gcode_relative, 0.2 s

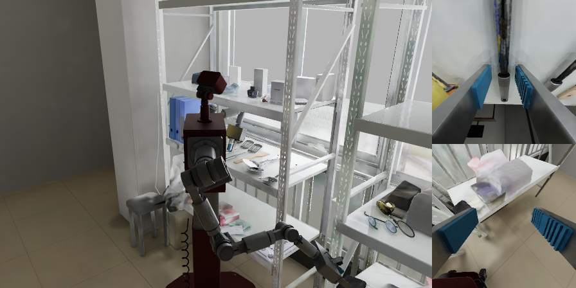R 516 -390 -106, 74 -3 -67, -3 -100 2, 74. L 157 716 16, -30 -23 -93, 62 -78 0, 33. Base. Head 50 46. Camera -21 -1387 825, 3 94 -34, 100 -4 0

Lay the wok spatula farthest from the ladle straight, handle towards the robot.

G4 P0
